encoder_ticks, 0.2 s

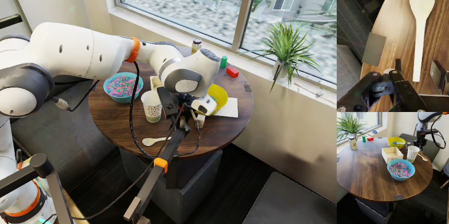R joints -16 18 -7 -100 3 101 6, 519 -199 43, -27 13 -95, 51 86 -3, 40. Camera 104 -579 755, 49 48 -73, 71 -70 1
1871,2249,1971,906,2086,3197,2122,40

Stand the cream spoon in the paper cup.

1867,2238,1973,897,2106,3204,2121,40
